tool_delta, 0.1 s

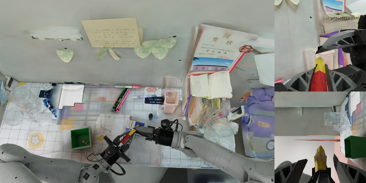R -17 1037 279, -97 0 25, 0 100 0, 43. L -33 1039 266, 68 0 74, 74 2 -68, 14. Camera 1227, -1 91 41, 100 1 0

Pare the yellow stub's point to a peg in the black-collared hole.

R502500499500501500501 L500500500500500500486
